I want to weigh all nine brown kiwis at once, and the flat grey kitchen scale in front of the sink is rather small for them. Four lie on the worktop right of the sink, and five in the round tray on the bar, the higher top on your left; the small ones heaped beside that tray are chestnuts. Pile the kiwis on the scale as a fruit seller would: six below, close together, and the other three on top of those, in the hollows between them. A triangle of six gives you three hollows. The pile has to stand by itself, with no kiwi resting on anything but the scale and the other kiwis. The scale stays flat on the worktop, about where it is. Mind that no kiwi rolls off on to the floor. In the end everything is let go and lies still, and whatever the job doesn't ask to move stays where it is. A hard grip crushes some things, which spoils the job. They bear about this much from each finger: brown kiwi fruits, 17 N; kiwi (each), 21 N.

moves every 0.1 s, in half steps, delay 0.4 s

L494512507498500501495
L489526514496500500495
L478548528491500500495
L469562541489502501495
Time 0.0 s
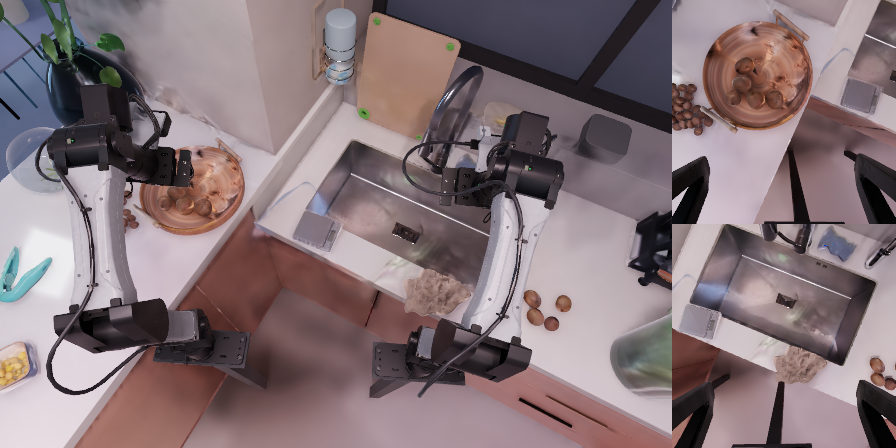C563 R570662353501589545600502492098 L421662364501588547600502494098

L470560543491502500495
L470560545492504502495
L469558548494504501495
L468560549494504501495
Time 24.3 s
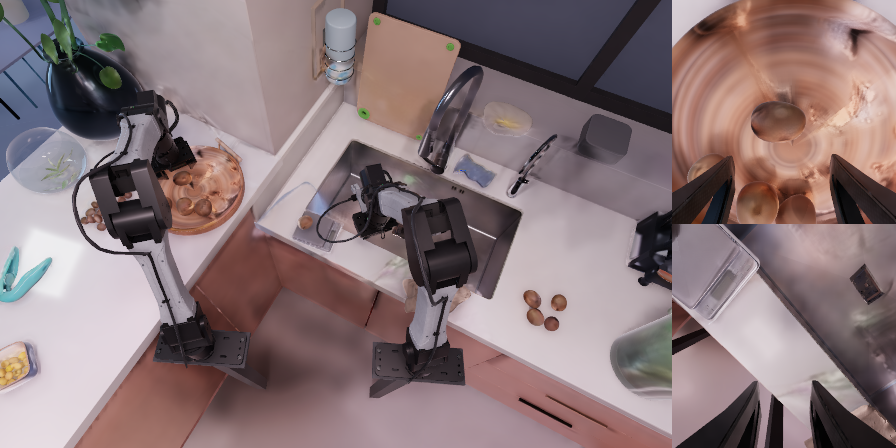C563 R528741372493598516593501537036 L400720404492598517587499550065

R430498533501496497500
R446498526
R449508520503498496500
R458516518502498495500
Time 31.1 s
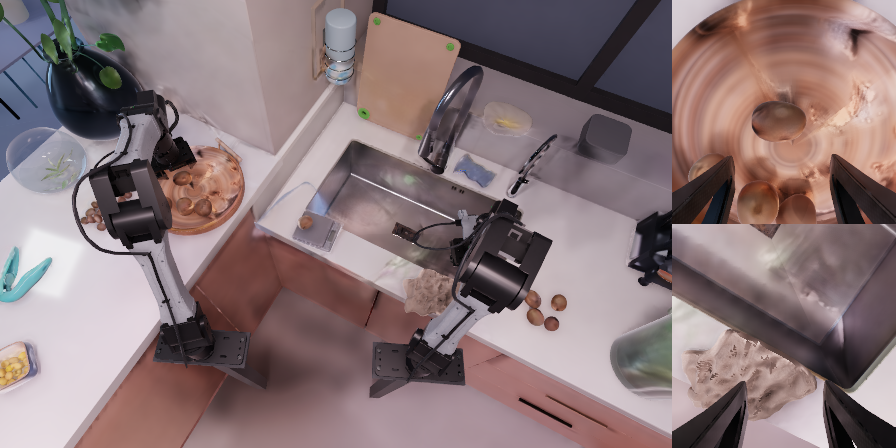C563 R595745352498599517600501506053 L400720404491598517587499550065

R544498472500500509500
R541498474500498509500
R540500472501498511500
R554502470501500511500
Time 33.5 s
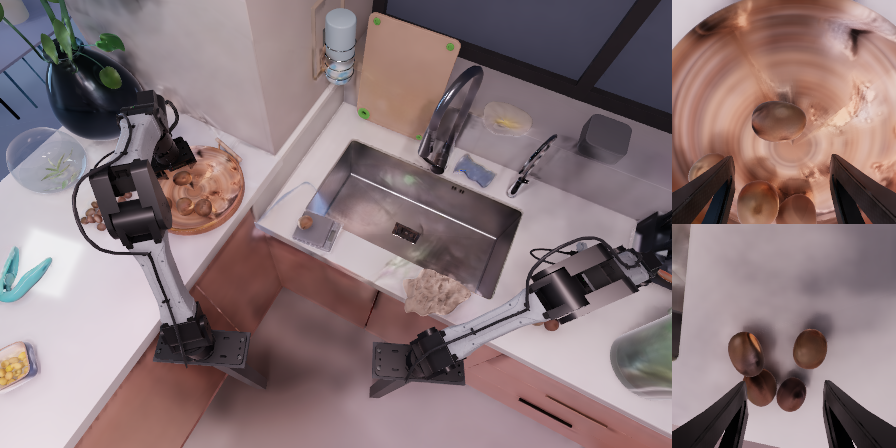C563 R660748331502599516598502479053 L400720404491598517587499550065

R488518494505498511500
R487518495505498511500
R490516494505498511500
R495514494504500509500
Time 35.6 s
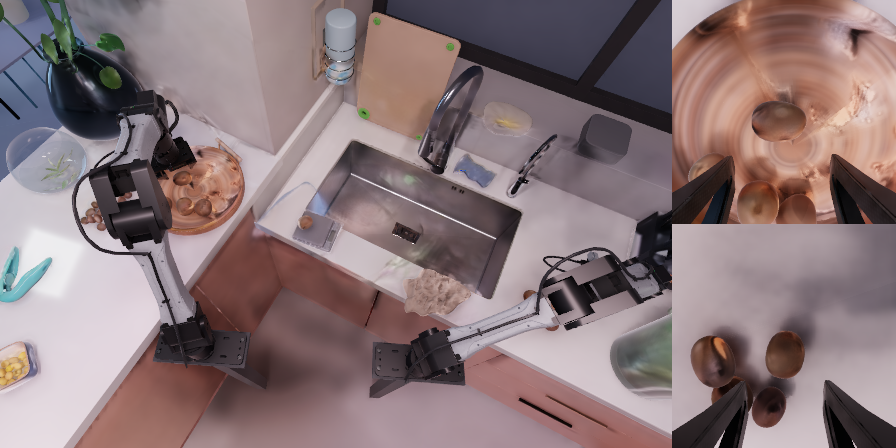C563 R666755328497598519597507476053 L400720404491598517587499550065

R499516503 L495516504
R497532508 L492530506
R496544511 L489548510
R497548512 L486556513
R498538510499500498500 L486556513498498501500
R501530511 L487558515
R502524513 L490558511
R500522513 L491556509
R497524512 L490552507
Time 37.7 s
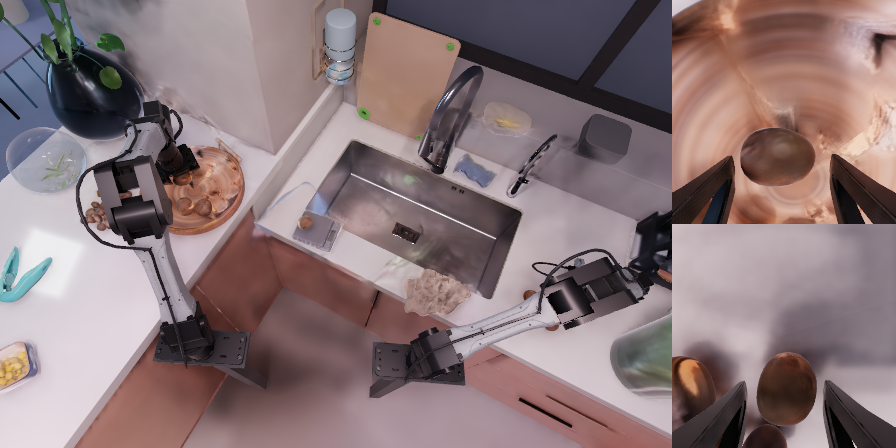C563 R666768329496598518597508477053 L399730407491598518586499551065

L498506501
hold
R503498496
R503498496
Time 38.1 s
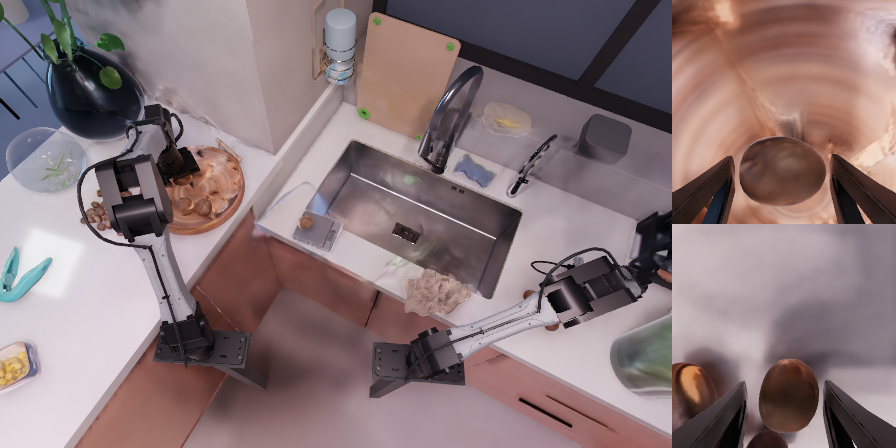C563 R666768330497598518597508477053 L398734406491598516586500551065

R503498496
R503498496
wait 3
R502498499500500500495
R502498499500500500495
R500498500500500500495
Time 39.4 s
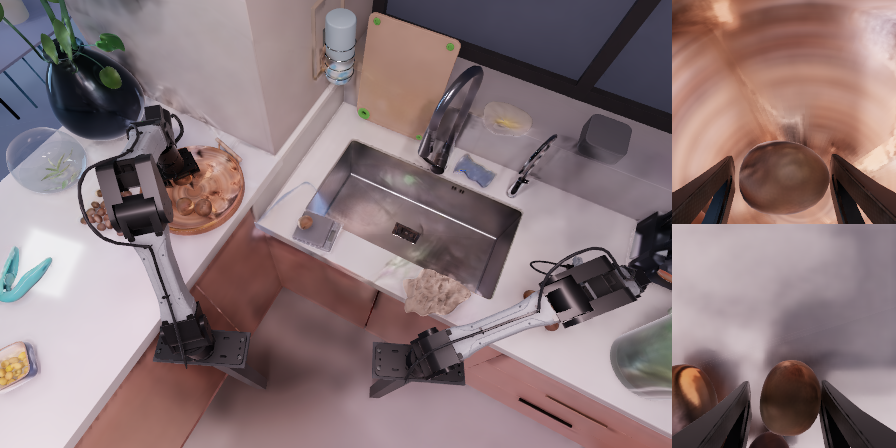C563 R665768330497598518597508476047 L398734407491598516586500551065

R502498499500500500495
R501498502500498500495
R501498502500498500495
R503498501500500500495
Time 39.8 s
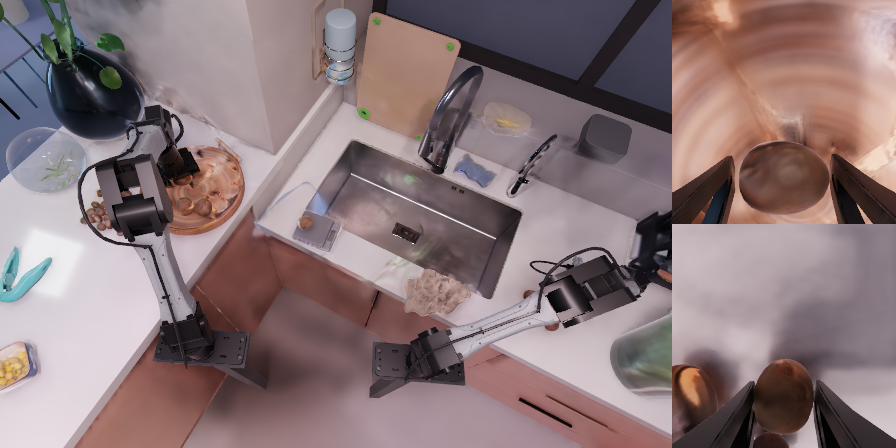C563 R665768330497598518597508476040 L398734407491598516586500551065

R508488503501500497508
R511476504502500495500
R512466506502500495500
R513454505504500494500
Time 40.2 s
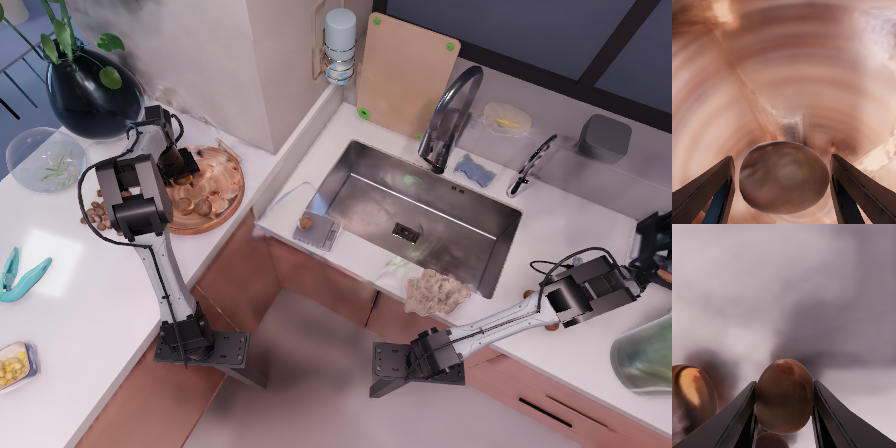C563 R665768330497598518597508476038 L398734407491598516586500551065

R513440505504500494500
R514426507504500494500
R515412508505500491500
R518406509505500491500
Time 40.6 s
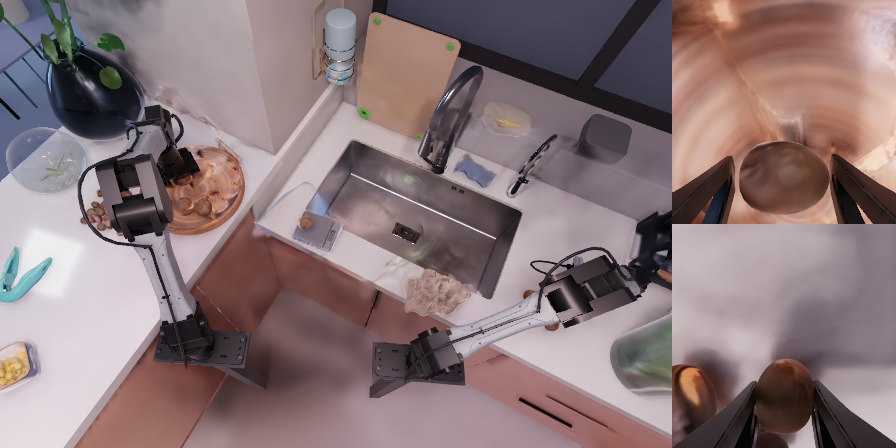C563 R665768330497598518597508476038 L398734407491598516586500551065

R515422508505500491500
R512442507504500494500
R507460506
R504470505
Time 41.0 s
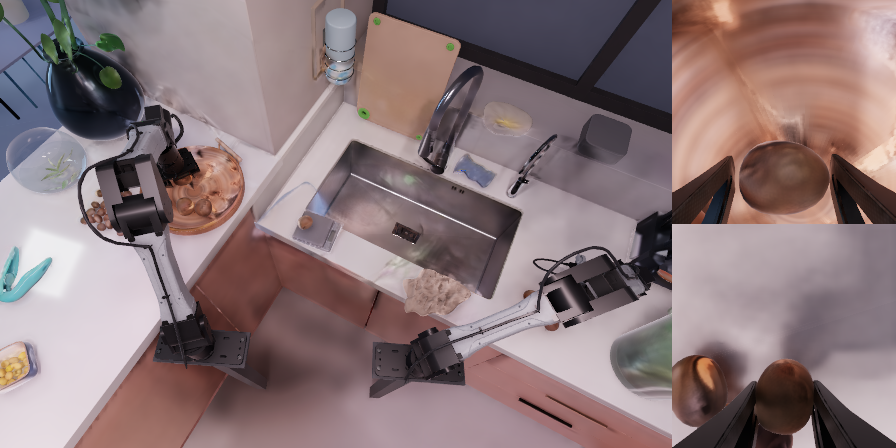C563 R665763330496598518597508476038 L398734407491598516586500551065

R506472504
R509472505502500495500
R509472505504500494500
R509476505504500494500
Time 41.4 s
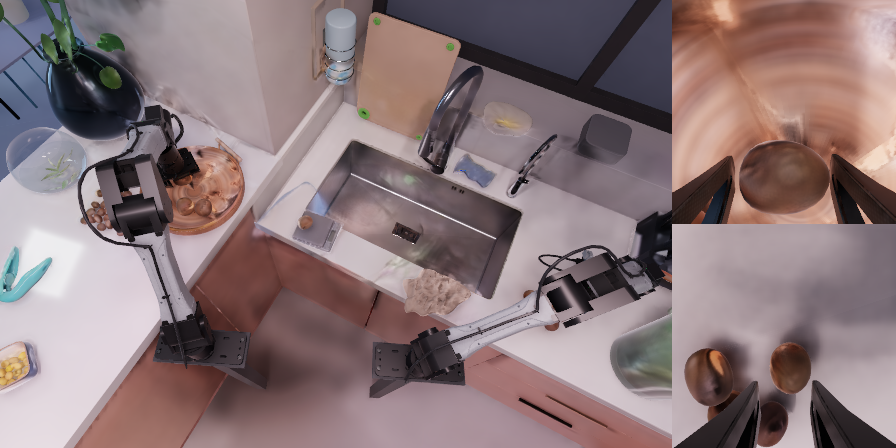C563 R666758331497598518597507476036 L398734406491598516586500551065

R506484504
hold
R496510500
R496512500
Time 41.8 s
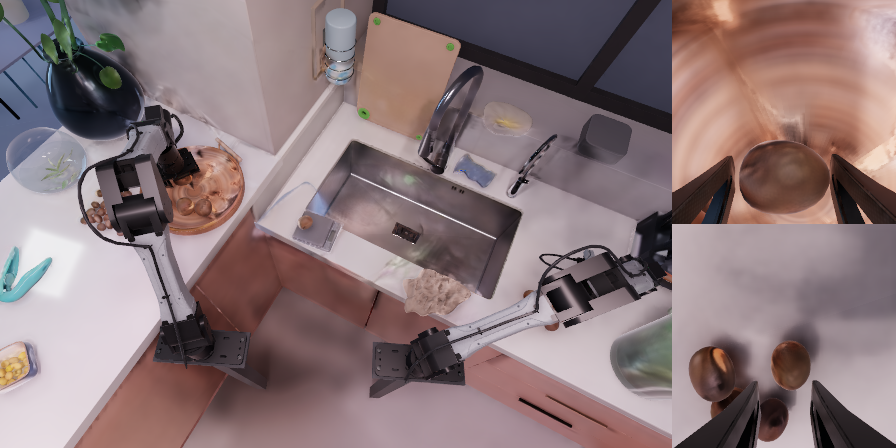C563 R667756331498598518597506476036 L398734406491598516586500551065

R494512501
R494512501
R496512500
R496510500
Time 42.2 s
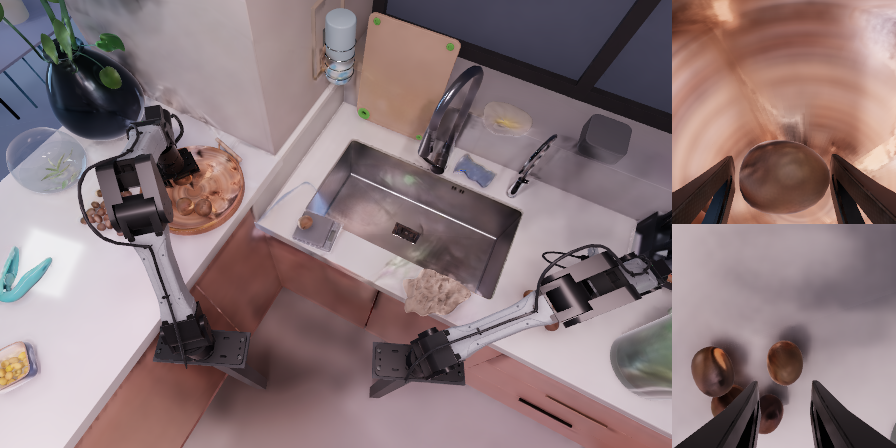C563 R668753331500598519597504476036 L398734406491598516586500551065

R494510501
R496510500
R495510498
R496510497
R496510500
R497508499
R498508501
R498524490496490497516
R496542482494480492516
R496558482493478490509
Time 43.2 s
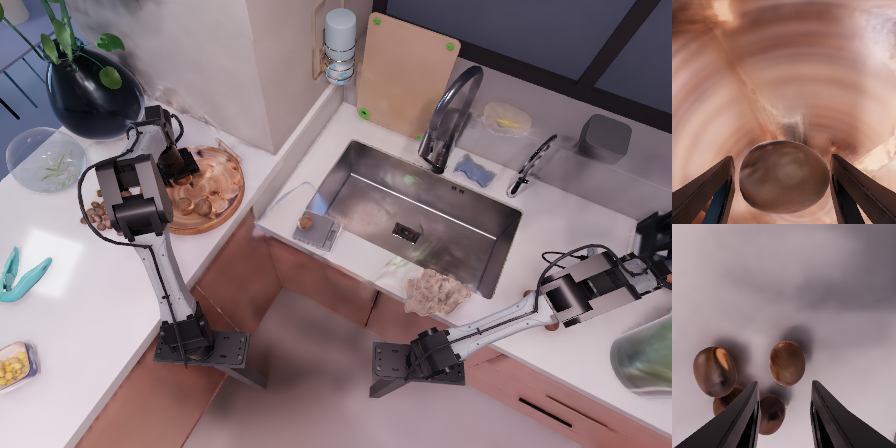C563 R667754331500598519597505476036 L398734406491598516586500551065

R501558488493480490500
R513540494493486490500
R518532496493492490500
R514526498494496492500
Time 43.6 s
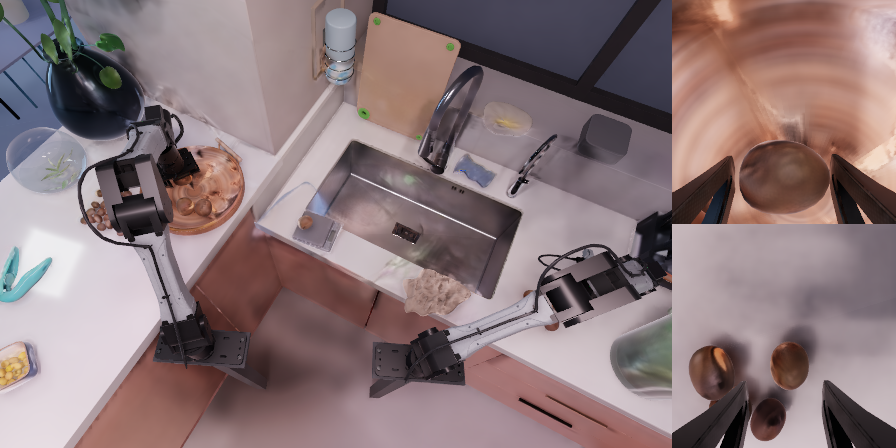C563 R665757331499598519598505480051 L398734406491598516586500551065

R514524496495498494500
R511524495496498495500
R508520494494498496500
R507518497494498496500
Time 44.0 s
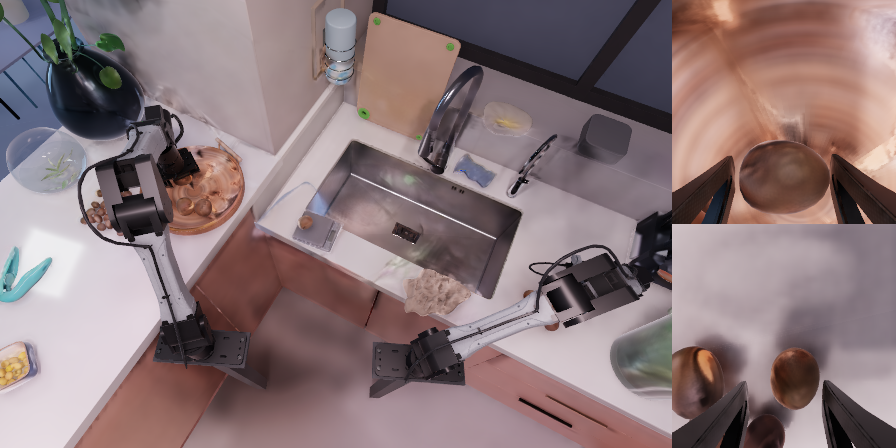C563 R665764330500598519599502486051 L398734406491598516586500551065

R509518496496498495500
R510518498496498495500
R508516498496498495500
R507512497494498496500
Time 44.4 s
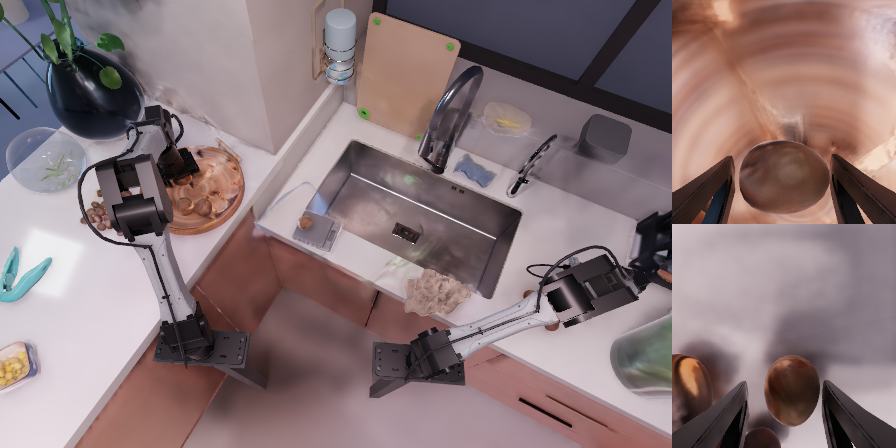C563 R666768330501598519599502486051 L398734406491598516586500551065

R507506497494498496500
R507502497494498496500
R507502497494498496500
R507502497494498496500
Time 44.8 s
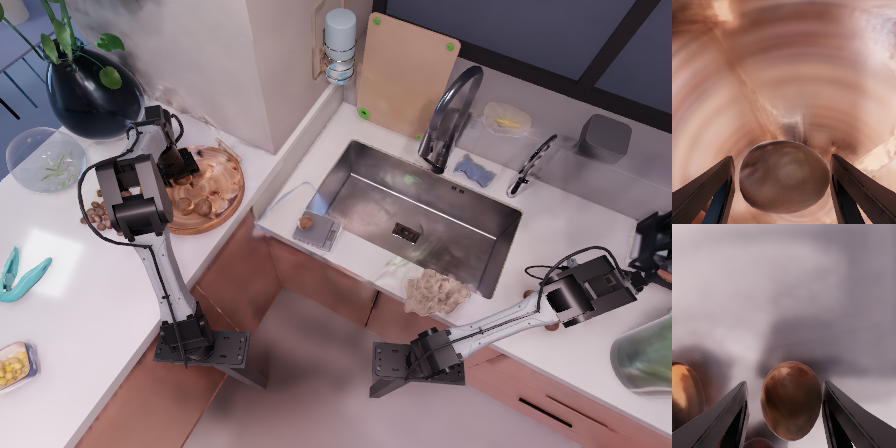C563 R666770330501598519599501486051 L398734406491598516586500551065

R506502499
R507500501
R508496503
R507494501
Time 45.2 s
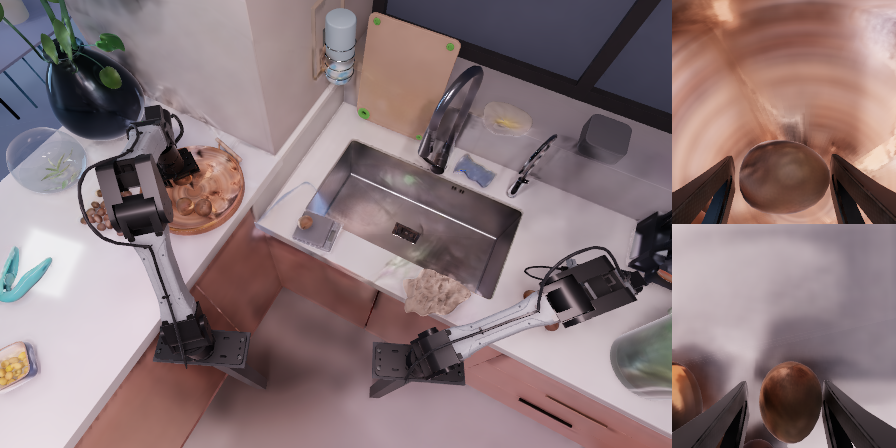C563 R666770330501598518599501486051 L398734406491598516586500551065

R504496500
hold
hold
R500498500502500499495
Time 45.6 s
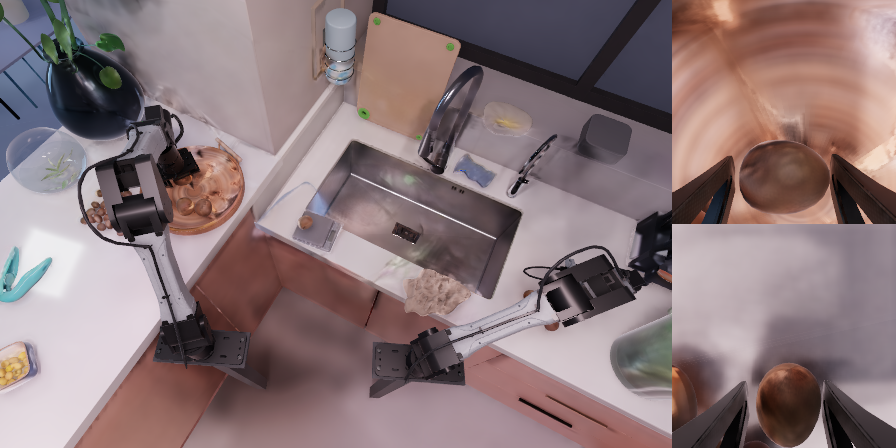C563 R666771330502599516599500487051 L398734406491598516586500551065

R500498500502500499495
R500498500502500499495
R498498501501500502495
R497498499501500502495
R497498499501500502495
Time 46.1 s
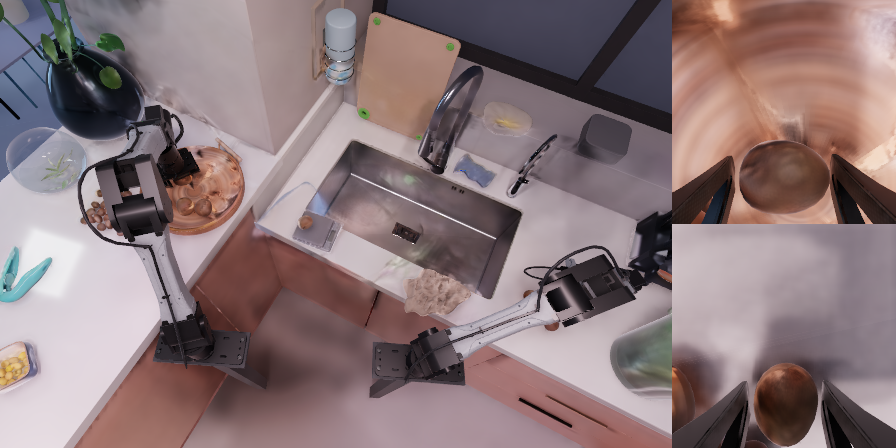C563 R667771330503599516599499487049 L398734406491598516586500551065

R497498499501500502495
R497498499501500502495
R498498501501500502495
R496498502501500502495
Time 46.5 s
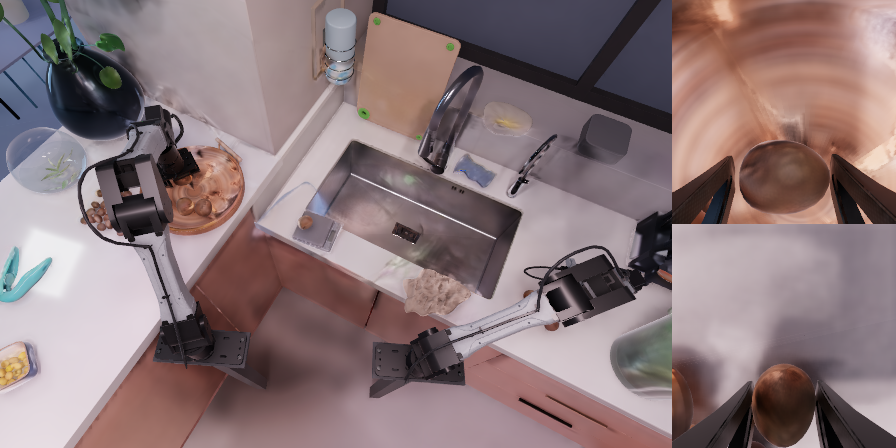C563 R667771330503599516599499487042 L398734406491598516586500551065

R498498501501500502495
R499498503501500502508
hold
hold
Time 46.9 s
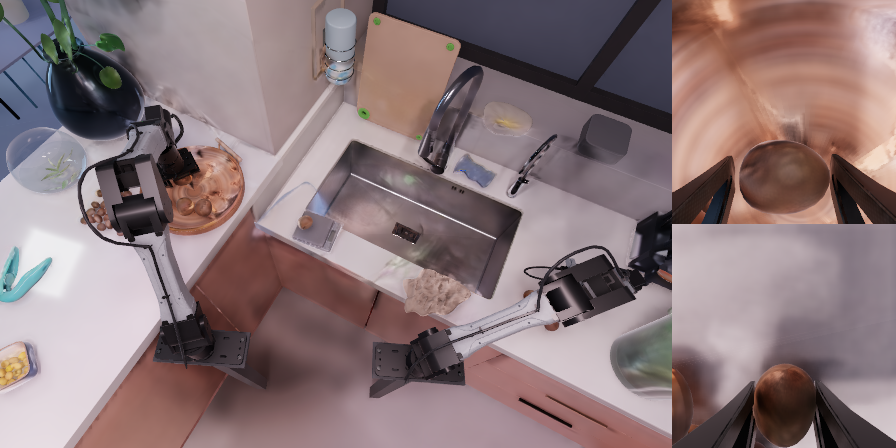C563 R667771330503599516599499487039 L398734406491598516586500551065

hold
hold
hold
hold
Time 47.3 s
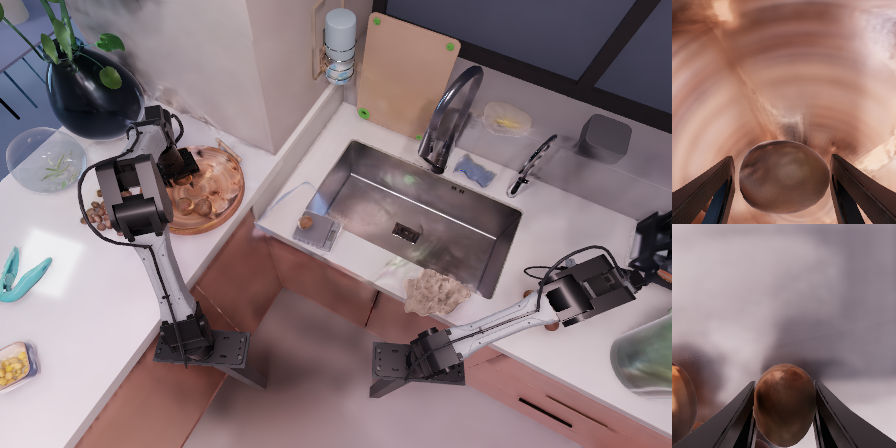C563 R666771330502599516599500487039 L398734406491598516586500551065

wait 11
R503492501501500497500
R507484501
R510476502502500495500
R513468505503500492500
R512468506503500492500
R512468506503500492500
R512468503503500492500
R512470503504500494500
R512470503503500492500
R512470506503500492500
R512472506502500495500
R511482504
R505494502
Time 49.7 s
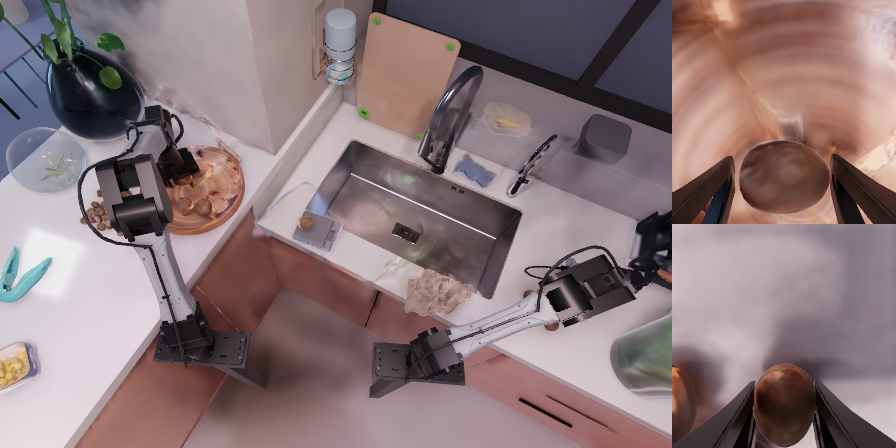C563 R667770330502599516599500487039 L398734406491598516586500551065

hold
hold
R503484501
R502468499
